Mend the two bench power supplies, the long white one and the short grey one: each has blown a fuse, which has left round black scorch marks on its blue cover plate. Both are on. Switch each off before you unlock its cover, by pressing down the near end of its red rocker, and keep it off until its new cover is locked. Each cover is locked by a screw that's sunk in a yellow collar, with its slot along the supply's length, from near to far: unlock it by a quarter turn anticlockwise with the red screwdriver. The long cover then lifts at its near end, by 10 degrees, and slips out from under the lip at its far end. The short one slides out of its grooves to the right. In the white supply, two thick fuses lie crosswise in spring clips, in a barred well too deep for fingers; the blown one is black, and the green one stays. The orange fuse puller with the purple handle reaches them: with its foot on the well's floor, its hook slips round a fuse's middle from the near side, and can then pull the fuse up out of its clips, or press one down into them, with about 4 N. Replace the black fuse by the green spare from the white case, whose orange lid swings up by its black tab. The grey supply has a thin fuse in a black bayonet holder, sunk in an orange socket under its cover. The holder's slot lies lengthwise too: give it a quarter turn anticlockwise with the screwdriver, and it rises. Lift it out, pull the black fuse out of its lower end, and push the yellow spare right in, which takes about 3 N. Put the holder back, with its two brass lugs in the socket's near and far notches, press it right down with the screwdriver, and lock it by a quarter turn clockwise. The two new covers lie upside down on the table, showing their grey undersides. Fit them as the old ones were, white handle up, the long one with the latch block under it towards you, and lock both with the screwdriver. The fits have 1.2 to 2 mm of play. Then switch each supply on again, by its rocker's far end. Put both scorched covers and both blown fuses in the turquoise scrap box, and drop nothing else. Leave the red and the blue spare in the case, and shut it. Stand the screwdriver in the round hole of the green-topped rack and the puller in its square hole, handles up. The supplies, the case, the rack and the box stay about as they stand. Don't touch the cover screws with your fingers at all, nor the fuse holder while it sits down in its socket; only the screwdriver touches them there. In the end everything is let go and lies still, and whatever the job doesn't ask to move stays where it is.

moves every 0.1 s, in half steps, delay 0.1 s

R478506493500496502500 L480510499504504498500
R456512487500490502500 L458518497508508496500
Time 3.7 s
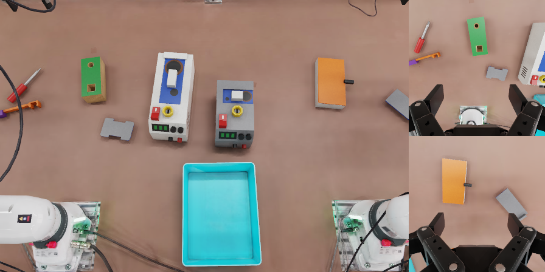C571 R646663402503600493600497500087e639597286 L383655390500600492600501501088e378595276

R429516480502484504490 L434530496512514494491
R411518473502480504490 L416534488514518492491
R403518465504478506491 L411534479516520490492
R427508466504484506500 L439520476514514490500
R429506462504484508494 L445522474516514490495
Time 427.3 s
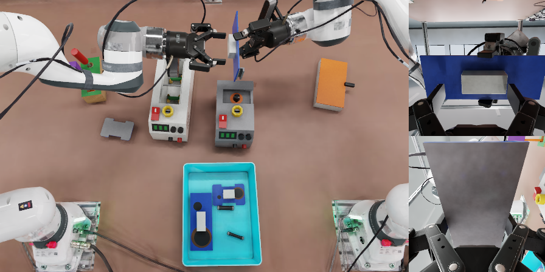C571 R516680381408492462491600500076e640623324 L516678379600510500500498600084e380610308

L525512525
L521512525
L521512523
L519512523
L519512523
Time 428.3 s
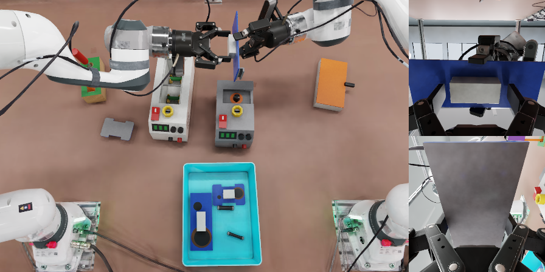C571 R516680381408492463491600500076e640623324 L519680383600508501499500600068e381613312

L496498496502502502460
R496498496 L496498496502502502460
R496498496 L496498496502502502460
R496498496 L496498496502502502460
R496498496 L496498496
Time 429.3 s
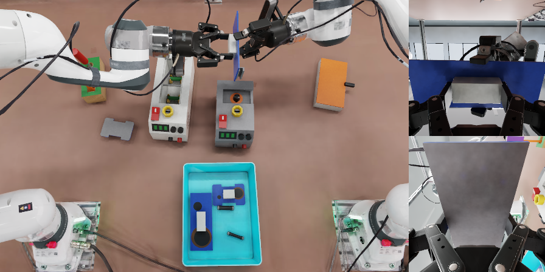C571 R516681381408492463491600500076e640623324 L519680383600509500500500600065e380614313

R496498496 L496498498
R496498496 L496498498
R498498496 L496498498
R498498496 L496498498
R498498496 L496498498
R498498496 L496498498
R498498496498498500514 L496498498
R498498496498498500511 L496498498
R498498496498498500511 L496498498
R498500500500500500506 L498498498
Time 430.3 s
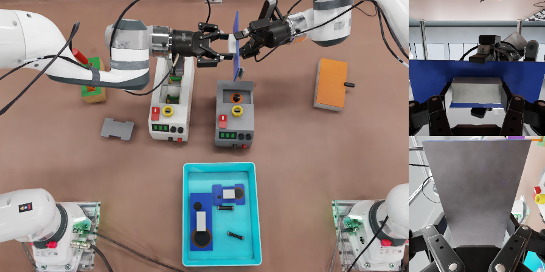C571 R515680379408491461490600499087e640623324 L519680383600509500500499600065e380614313

R504504512 L498496498
R510504516 L500496496
R511504518 L500496496
R510506516 L500498496
R508506510
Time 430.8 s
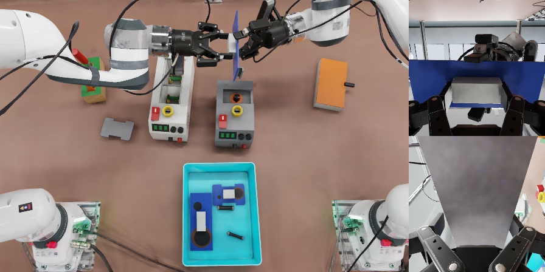C571 R515680380408491462491600500087e639623324 L519680383600509500500499600065e380614313

R504506504
R500504500
R498504498
R496502496
R498502496
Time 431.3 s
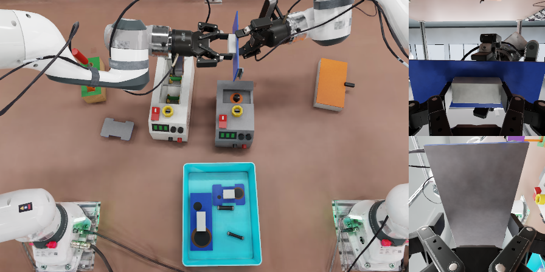C571 R516680381408492463491600500087e640623324 L519680382600509500500499600065e380614312

R498502496
R498502496
R498502496
R498502496
R498502496
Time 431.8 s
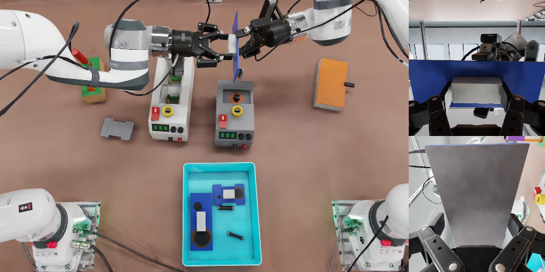C571 R516680381408492462491600500087e640623324 L519680382600509500500499600065e381613312

R498502498
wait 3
R514502498 L494498500
R528504499 L490498500
R558506502502500498500 L472502499500500506490
R586508503502498496500 L458504499500502512490
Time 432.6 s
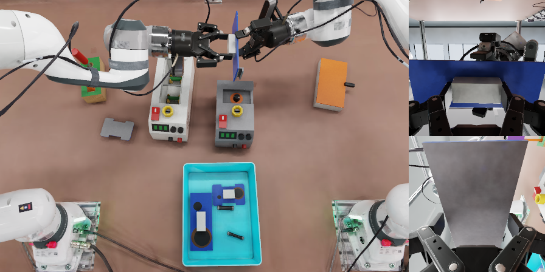C571 R517681381407492463491600500087e641623324 L518680383600510501499500600065e380613311

R578504500 L460504497500502510490
R588502505506498484500 L458512493499506522490
R590504509511498470500 L456522489499510532490
R580500504513496466500 L462524489499510534490
R588496509513496460500 L456526495499508540490
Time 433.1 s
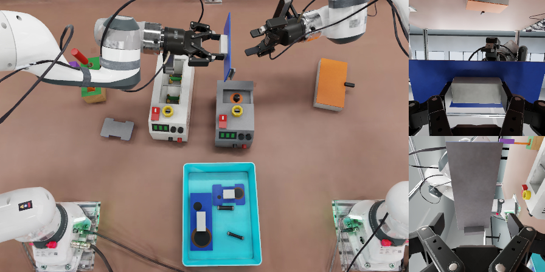C571 R531685386407500463498600505087e645621322 L511682382598521499501502600065e380609306

R594494511513498454500 L454530495501508544490
R582494508509498460500 L460530495501508540490
R588496513509500458500 L460530497501506540490
R594500517509500456500 L458534497501508542490
R584500514509500460500 L464532499501506538490
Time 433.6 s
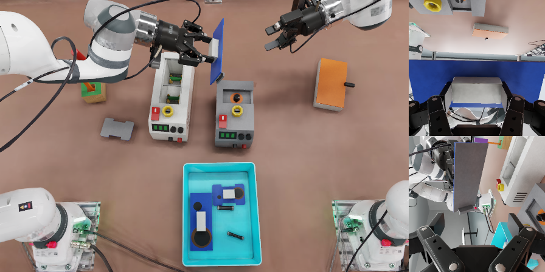C571 R545686389410524463520597514087e645614316 L504686381590543494504505600065e382604300

R589498521509502458500 L462530501501506540490
R593496521511504456500 L460530501499508542490
R585494521509504460500 L464526501499508538490
R591492519511504460500 L464522501499508536490
R597492519511504458500 L462522501499510538490
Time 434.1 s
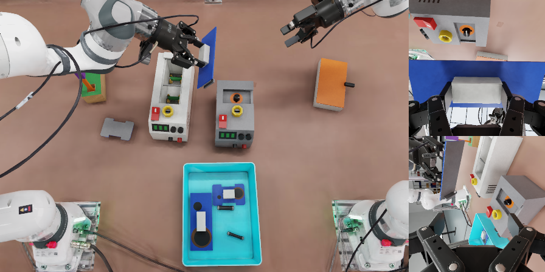C571 R559689393418546466540589522087e644610310 L497691380577563491504508600065e385602296

R592492517509504460500 L464520503499510534490
R596490517511506460500 L464520505497510536490
R602492517511506460500 L462522505497510538490
R596492515511506462500 L464522505497510536490
R600490511511506460500 L464522507497510536490
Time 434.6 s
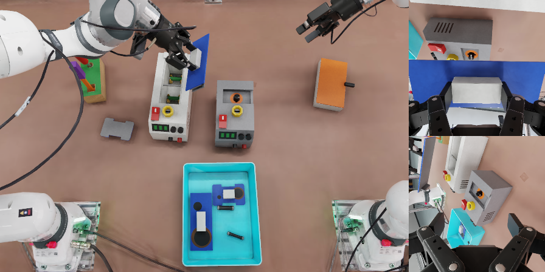C571 R575692396430565471558576529087e644606305 L489695379560579487505512599065e386602295

R604490509511506458500 L462524507497510538490
R598488507511506460500 L464526509497510536490
R602488503511508460500 L464528511497510538490
R606488501511508460500 L464532513497510540490
R600490497511508462500 L468532515497510536490
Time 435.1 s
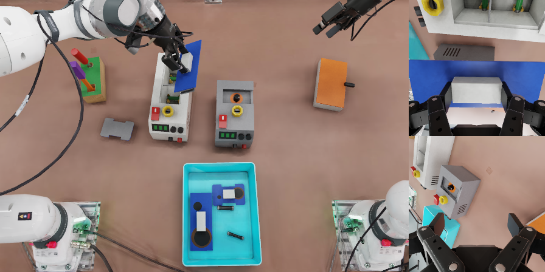C571 R589693399444580477572560535087e643604301 L482698378542589484505515599065e388602295

R604492491511508460500 L469536517495510536490
R606494487513508458500 L467540519495512538490
R601492483513510462500 L469542521495510536490
R605490479513510462500 L469546523495510538490
R611490475513510460500 L467550523495510538490
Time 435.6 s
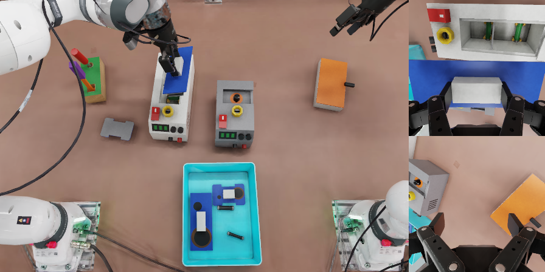C571 R607696401465592485583538539087e642601295 L474701376518596480505519598065e391604298

R607490475513510460500 L469550525495510538490
R607490475513510460500 L471562525495510536490
R605490475515510462500 L473570525495508534490
R601488475513510464500 L475574525495508532490
R581486474511510472500 L483562526497508524490
